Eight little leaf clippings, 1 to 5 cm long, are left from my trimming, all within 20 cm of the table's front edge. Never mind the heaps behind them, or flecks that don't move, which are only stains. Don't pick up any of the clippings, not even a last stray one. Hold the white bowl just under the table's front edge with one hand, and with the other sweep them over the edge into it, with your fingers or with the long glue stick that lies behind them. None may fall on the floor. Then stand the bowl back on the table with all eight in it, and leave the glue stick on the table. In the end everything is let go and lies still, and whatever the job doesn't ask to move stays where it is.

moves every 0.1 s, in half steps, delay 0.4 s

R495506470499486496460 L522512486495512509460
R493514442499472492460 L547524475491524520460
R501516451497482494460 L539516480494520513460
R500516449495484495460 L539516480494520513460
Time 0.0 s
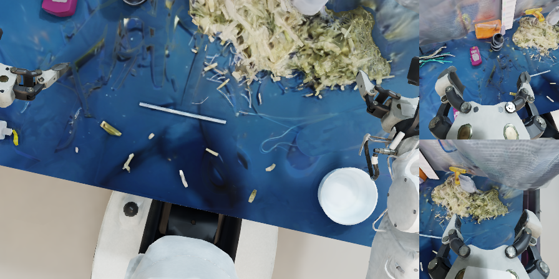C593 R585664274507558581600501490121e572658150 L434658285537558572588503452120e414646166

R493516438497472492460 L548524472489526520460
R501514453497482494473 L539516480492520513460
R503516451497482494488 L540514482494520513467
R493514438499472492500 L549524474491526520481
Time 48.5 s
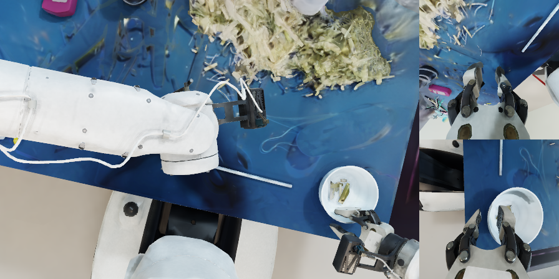C593 R575705199441575530522480595035e611608117 L501691253509599507512506401026e424597259

R519468517
R517476518
R515480516e516484514
R512484514e516482514
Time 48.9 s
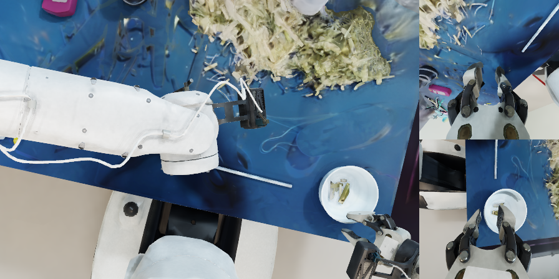C593 R578695200441575530522480595035e611603115 L501691253509599507512506401026e424597259

R512490510
R509492509
R505492509
R505492509
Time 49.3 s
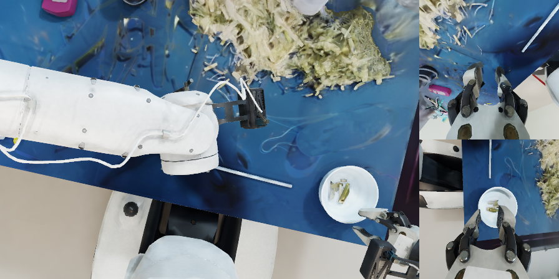C593 R581690203441575530523479595035e611601116 L501691253509599507512506401026e424597259

R505492509
R505492509
R503494508
R501496506
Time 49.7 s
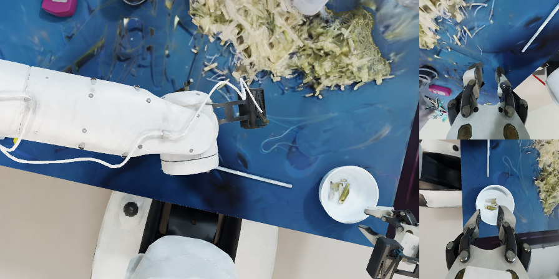C593 R583688204441575530523480595035e612600116 L501691253509599507512506401026e424597259

R499498506
R497500505
R497500505
R499500504
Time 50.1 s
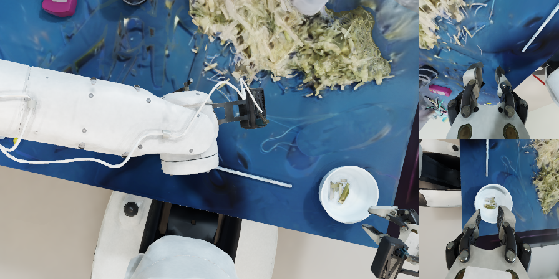C593 R584687205441575530523480595035e612600117 L501691253509599507512506401026e424597259

hold
hold
hold
hold
hold
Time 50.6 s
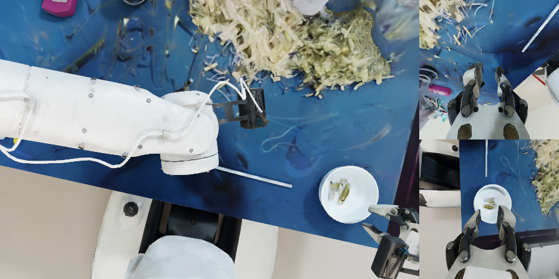C593 R584687205441575530523479595035e613600117 L501691253509599507512506401026e424597259

hold
hold
hold
hold
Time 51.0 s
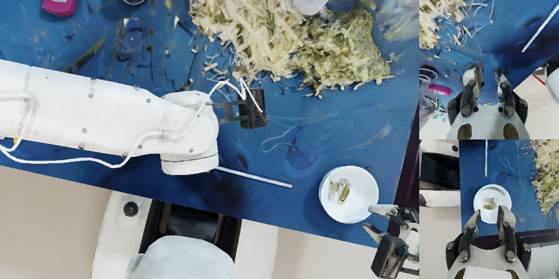C593 R584687205441575530523479595035e613600117 L501691253509599507512506401026e424597259

hold
hold
hold
hold
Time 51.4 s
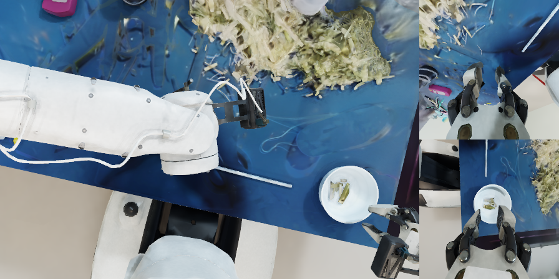C593 R584687205441575530523479595035e613600117 L501691253509599507512506401026e424597259

hold
hold
hold
hold
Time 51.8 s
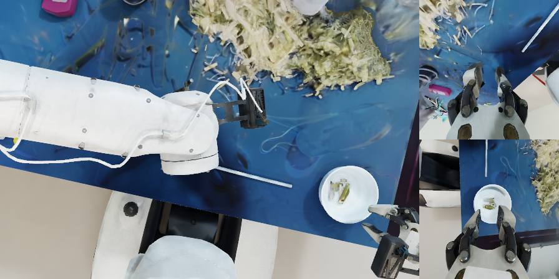C593 R584687205441575530523479595035e613600117 L501691253509599507512506401026e424597259

done
